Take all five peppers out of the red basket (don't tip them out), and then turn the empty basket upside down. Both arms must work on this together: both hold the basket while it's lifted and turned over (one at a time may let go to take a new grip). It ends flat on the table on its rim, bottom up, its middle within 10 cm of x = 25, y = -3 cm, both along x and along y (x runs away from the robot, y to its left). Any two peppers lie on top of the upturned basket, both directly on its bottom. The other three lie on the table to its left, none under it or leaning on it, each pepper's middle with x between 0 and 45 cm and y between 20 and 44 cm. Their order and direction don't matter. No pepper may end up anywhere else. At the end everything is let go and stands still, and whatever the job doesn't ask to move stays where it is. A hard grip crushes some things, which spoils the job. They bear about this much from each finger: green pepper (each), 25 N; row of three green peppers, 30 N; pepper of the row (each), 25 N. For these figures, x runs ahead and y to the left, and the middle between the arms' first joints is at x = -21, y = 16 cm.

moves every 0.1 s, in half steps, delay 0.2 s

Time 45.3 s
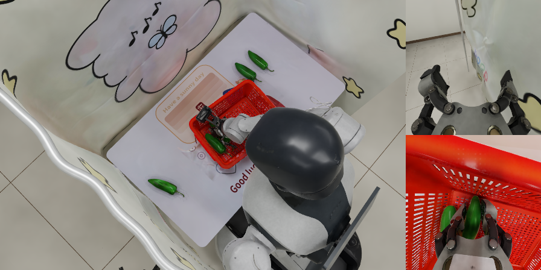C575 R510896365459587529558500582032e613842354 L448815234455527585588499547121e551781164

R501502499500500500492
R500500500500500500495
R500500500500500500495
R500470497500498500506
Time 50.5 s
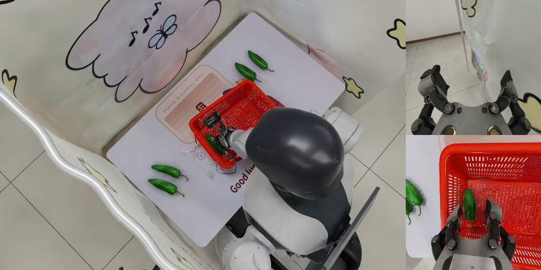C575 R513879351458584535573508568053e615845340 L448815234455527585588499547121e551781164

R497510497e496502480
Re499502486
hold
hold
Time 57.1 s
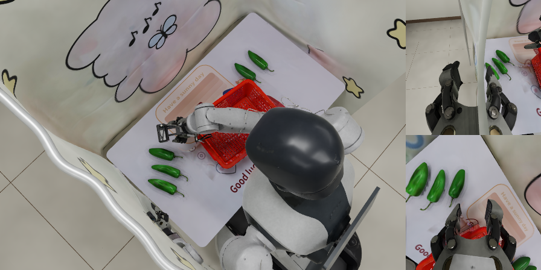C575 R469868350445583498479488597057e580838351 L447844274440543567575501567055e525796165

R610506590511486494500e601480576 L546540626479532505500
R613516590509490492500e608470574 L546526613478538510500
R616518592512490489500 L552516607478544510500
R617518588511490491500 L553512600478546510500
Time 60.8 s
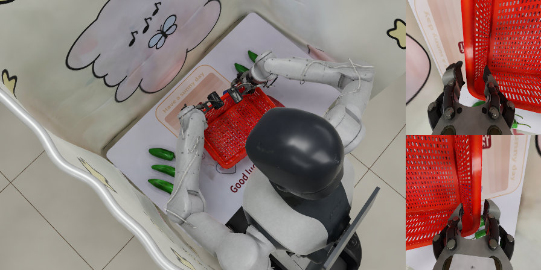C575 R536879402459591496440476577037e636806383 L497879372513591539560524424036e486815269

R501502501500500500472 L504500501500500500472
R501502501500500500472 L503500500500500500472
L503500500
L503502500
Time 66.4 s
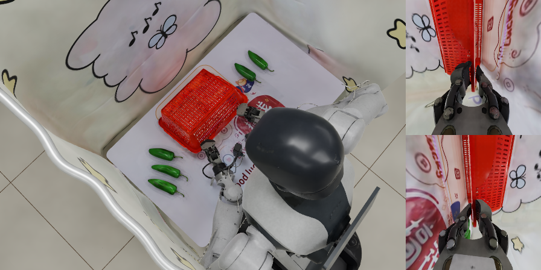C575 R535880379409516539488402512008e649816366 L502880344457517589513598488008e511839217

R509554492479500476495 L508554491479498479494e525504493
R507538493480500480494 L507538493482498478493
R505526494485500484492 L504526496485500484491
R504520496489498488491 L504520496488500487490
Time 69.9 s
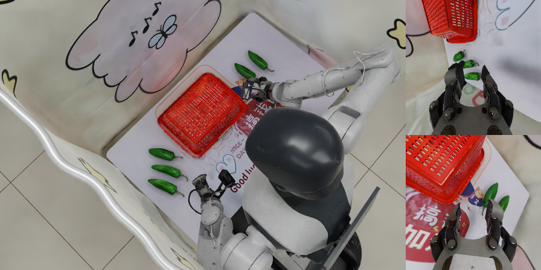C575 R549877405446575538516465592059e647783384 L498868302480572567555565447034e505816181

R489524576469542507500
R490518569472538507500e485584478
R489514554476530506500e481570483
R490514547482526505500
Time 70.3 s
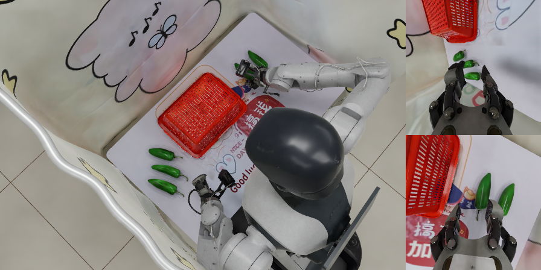C575 R549883420456583535544486589059e646797381 L498868302480572567555565447034e505816181

R492512539485522505500
R492510533486520504500
R496506520492510501500
R495500509
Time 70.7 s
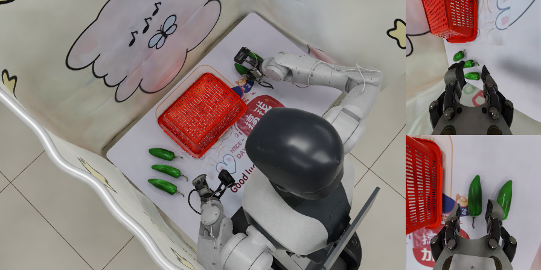C575 R548886428459586531558498581059e643807378 L498868301480572567555565447034e505816181

hold
hold
hold
R498518496
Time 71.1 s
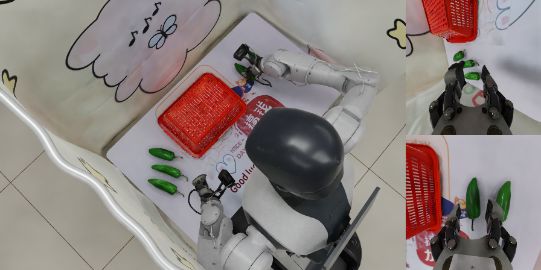C575 R548886430460587530561500579059e641809378 L498868301480572567555565447034e505816181

R498534493499498501500
R499544492
R501544499
R500538497
R499528499
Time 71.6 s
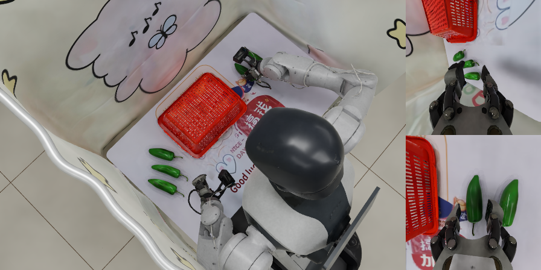C575 R548891429459586529560501580059e640812377 L498868301480572567555565447034e505816181

R499514501500500500495
R499506501500500500495
R499500501501500501492
R500500500501500501492
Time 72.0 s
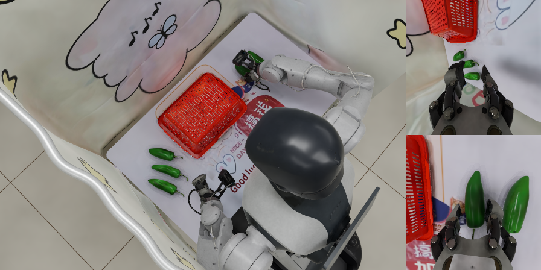C575 R548897429459587529560501580057e639815376 L498868301480572567555565447034e505816181

R501500499500500500492
R500500500500500500492
R500500500500500500492
R500500500500500500492
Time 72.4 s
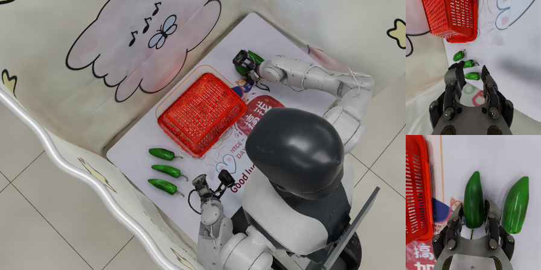C575 R548897429459586529560501580046e639815376 L498868301480572567555565447034e505816181

R500500500500500500492
R499498501500500500492
R499498501500500500495
R500500500500500500506
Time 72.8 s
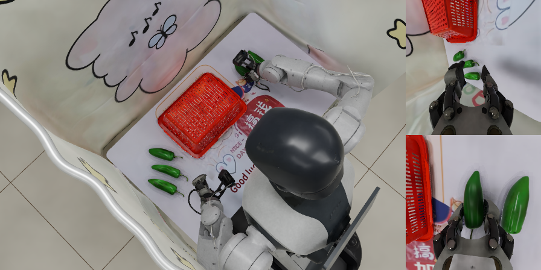C575 R548897429459586529560501580043e639815376 L498868301480572567555565447034e505816181

R497468497
R494436495
R474404475501496501500
R460392454504496501500
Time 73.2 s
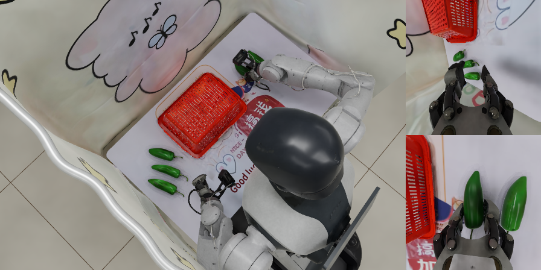C575 R547893429459587529561502580042e639813377 L498868301480572567555565447034e505816181

R442390435503494503500
R433394427502492504500
R420406421503492503500e459526509
R413418415501492501500e434542511
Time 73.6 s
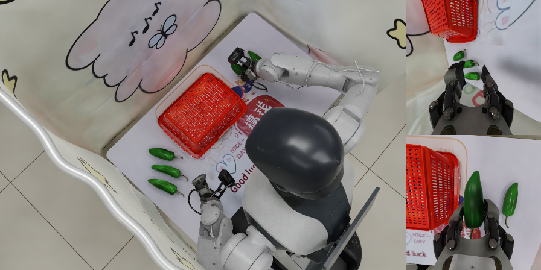C575 R540874419459586529559501581042e639809380 L498868301480572567555565447034e505816181

R396442403496490502500
R391456403496488499500
R388476398494488495500
R386482399494488495500
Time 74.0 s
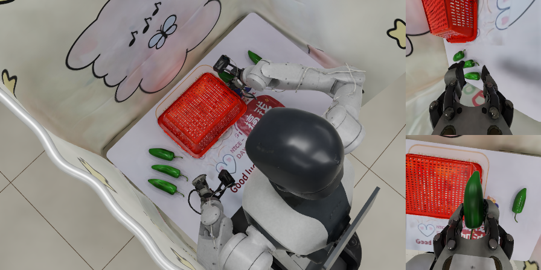C575 R524861403460587528556499583042e627815382 L498868301480572567555565447034e505816181

R388490400495488493500e366506507
R391490403495488493500e369484509
R415500421501490501500
R437508436505494510500
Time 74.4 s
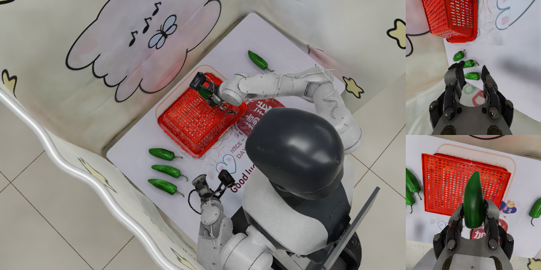C575 R504859383463591521550500587042e603820383 L498868301480572567555565447034e505816181

R471540458505498510500
R489560474505498510500
R503568487
R508562491
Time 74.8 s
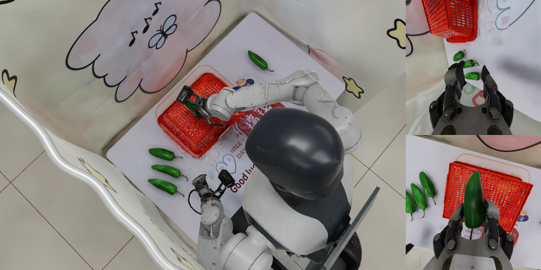C575 R492862373456587524547500588042e593821381 L498868301480572567555565447034e505816181

R505536497499500499514
R504518496499500499514
R500504497499500499510
R501504499
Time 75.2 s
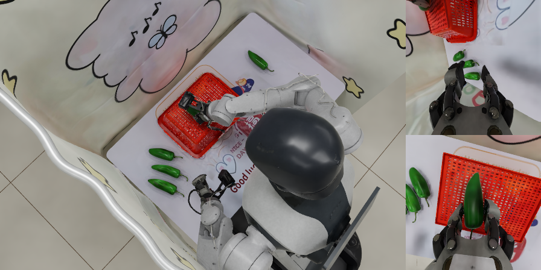C575 R493871372456586524547500588050e596825378 L498868301480572567555565447034e505816181

hold
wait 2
R504472504
R510444509
R529444539502504504513
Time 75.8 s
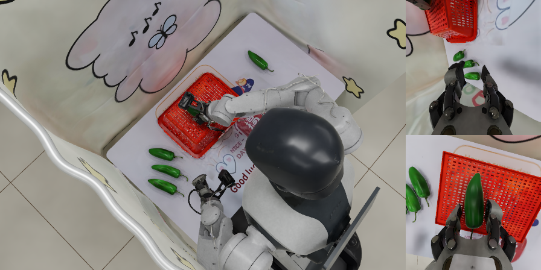C575 R493871372457587523547500588055e596825378 L498868301480572567555565447034e505816181

R552466562502506504513
R580496587501510499508
R597510599501510499500
R606516607501512499500
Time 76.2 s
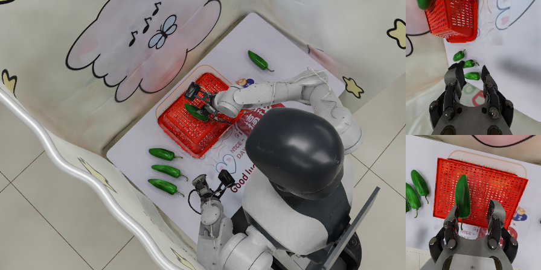C575 R500863380456586524549501587067e604821382 L498868301480572567555565447034e505816181

R608518607501512499500
R607524606501512499500
R607530606501512496500
R607540606501510496500e579462487
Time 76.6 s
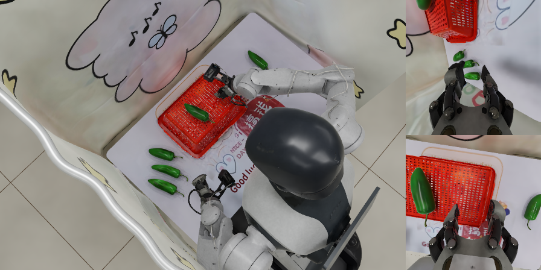C575 R518865400456586527554502584068e624815383 L498868301480572567555565447034e505816181

R605546604501510496500e568464483
R608556598498510496500
R605558599500508497500
R598554592501508496500
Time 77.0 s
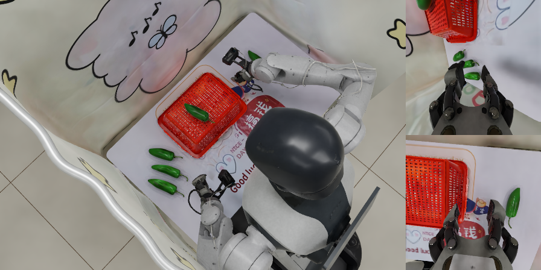C575 R537872420458586529559502581068e638807382 L498868301480572567555565447034e505816181

R588550581501508496500
R569538564500506497500
R560532553500506497500e507506493
R547524544e504512493
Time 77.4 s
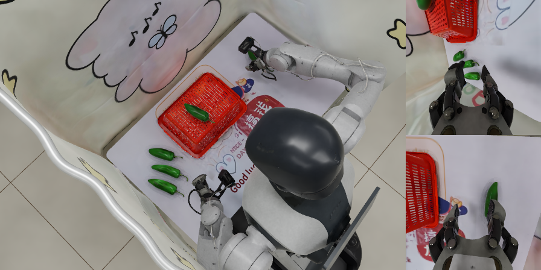C575 R554881437459586531562501578068e644801381 L498868301480572567555565447034e505816181

R541524539
R524516521
R510506509
hold
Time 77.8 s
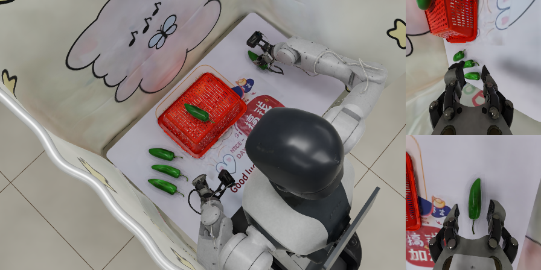C575 R562886445461586532564501577068e645802380 L498868301480572567555565447034e505816181

hold
R497518495500504500500
R495534490500506500500
R495546488
R497544495
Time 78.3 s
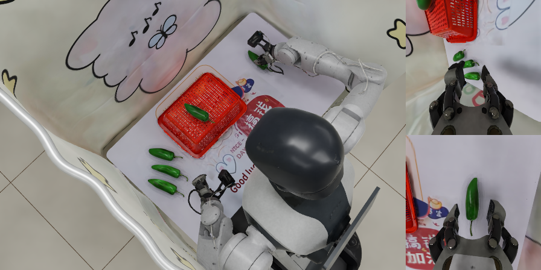C575 R563888445462586533565500576068e644804379 L498868301480572567555565447034e505816181

R499536499
R497528500
R497514500500500500495
R499506499500500500495
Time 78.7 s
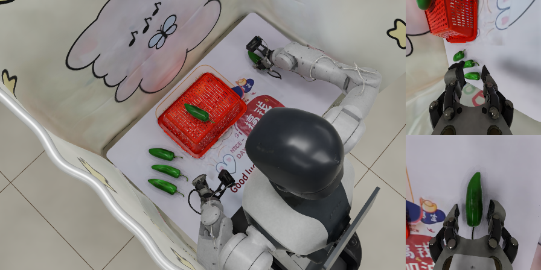C575 R563896444462586533566500575068e642809378 L498868301480572567555565447034e505816181

R499500501500500500492
R500500500500500500492
R500500500500500500492
R500500500500500500492
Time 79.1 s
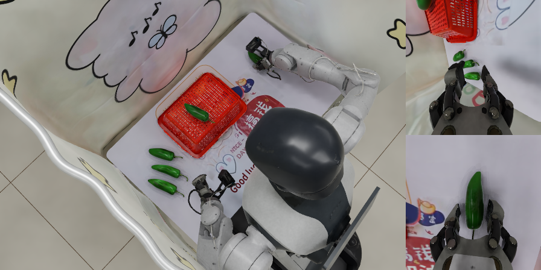C575 R562897444462586533566500575060e642810378 L498868301480572567555565447034e505816181

R500500500500500500492
R500500500500500500492
R500500500500500500492
R500500500500500500492
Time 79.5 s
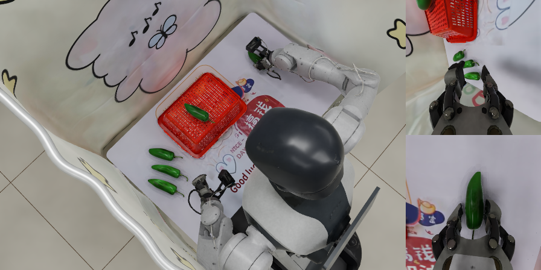C575 R562897444462586533566500575049e642810378 L498868301480572567555565447034e505816181

R500500500500500500492
R500500500500500500492
R500500500500500500492
R500500500500500500492
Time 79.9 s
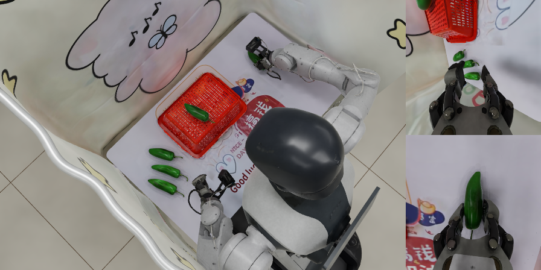C575 R562897444462586533566500575041e642810378 L498868301480572567555565447034e505816181

R500500500500500500495
R500500500500500500506
R497468497
R495436493
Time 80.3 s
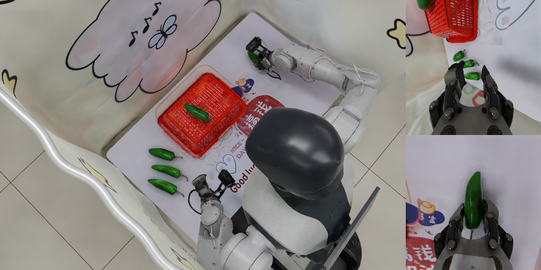C575 R562897444462586533566500575039e642809378 L498868301480572567555565447034e505816181

R474404475503496500500
R459392456503494500500
R441392434503492503500
R436396430504492504500
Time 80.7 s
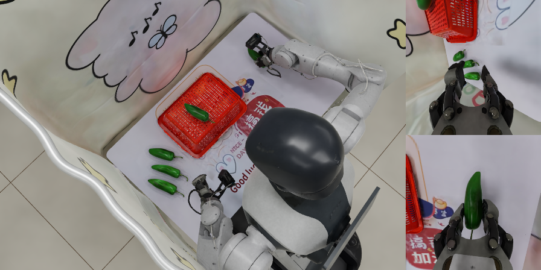C575 R559884441462586533566501575039e645803379 L498868301480572567555565447034e505816181

R424412417501490501500e490502505
R417422413501490499500e471538506
R398440404497492500500
R388456403496492499500
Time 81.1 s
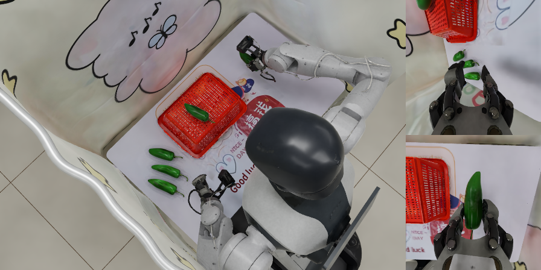C575 R549867429461586533563499577039e646796382 L498868301480572567555565447034e505816181

R381472399491492498500
R379478398491492498500
R382484401493492496500
R388488403494492495500
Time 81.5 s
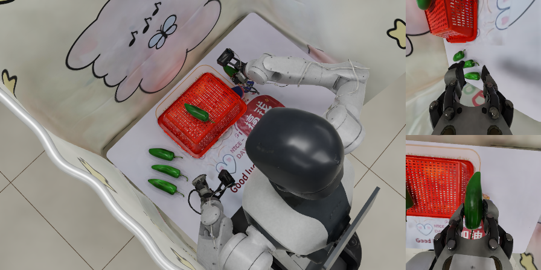C575 R529860408465589528560499580039e629811384 L498868301480572567555565447034e505816181

R409498419499492504500
R431506433503492511500e453508499
R468536458506496511500e494510492
R486554477508496509500
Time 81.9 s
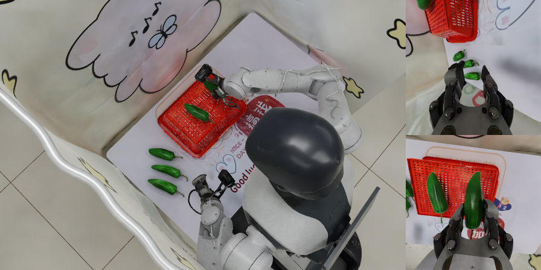C575 R510859391464590525557500582039e609818384 L498868301480572567555565447034e505816181

R502562489503498505500
R506560490
R505536497499500499514
R503514497499500499514
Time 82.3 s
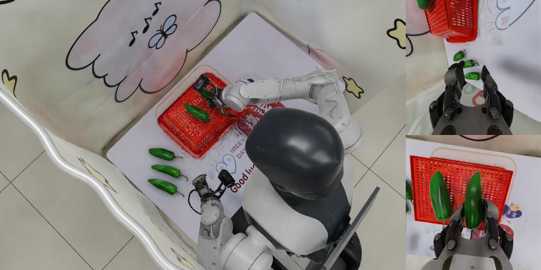C575 R507868387458586528555500583039e610821382 L498868301480572567555565447034e505816181

R500502497500500500510
hold
hold
hold
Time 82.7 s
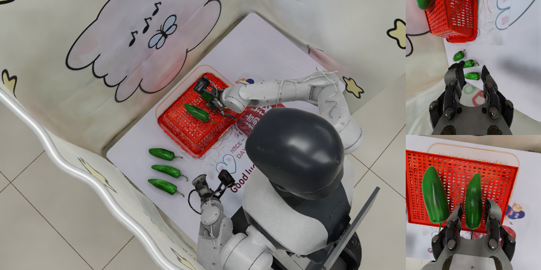C575 R507871387458587527555500583052e611822381 L498868301480572567555565447034e505816181

R503474503
R509446505
R530432527505500507500
R555436543508500512500
R589458560511500512500
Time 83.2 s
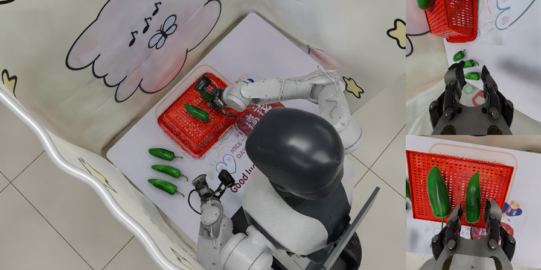C575 R509865387458587527555501584052e613819382 L498868301480572567555565447034e505816181

R606472567512500513500
R610482566512502511500e639416482
R606484562512502508500e619386483
R582492543507500507500
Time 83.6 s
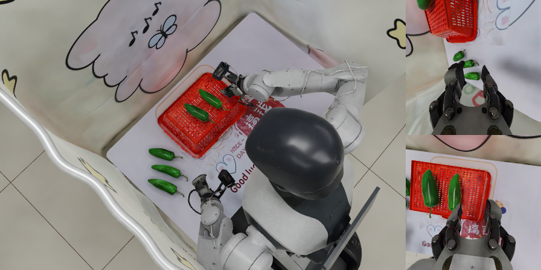C575 R523856399448579532554502584052e634808383 L498868301480572567555565447034e505816181

R566498532507500501500
R538504512
R518508500
R505504497
